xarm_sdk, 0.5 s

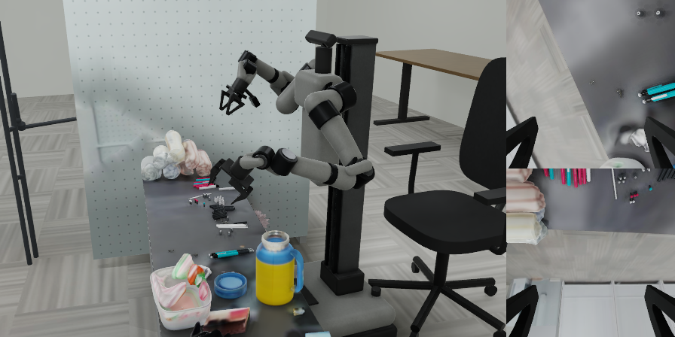R 281 -253 329, 56 1 -83, 1 100 2, 89. L 447 265 203, 43 -44 -79, -64 47 -61, 89. Camera 856 1708 826, -31 -89 -34, -94 33 0
right.set_servo_cartesian([280.9, -252.6, 328.6, 178.7, 34.2, 179.0])
right.set_gripper_position(844)
left.set_servo_cartesian([447.3, 264.8, 203.4, -142.3, -4.7, -129.6])
left.set_gripper_position(840)

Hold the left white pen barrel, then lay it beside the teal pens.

left.set_servo_cartesian([492.4, 110.1, 182.6, -142.3, -16.4, -136.0])
